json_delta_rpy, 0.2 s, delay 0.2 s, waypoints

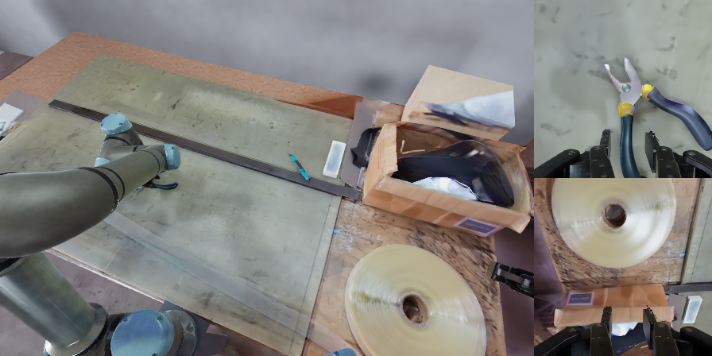R 369 -332 433, 48 -1 -88, 0 100 -1, 34. L 414 632 47, 0 -1 -100, 97 26 0, 38. Camera 106 10 905, 49 22 -84, 41 -91 0

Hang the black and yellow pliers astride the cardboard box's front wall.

{"left": {"position": {"x": -0.2, "y": 0.9, "z": -19.4}, "rotation": {"roll": -0.1, "pitch": 0.0, "yaw": 0.5}}}
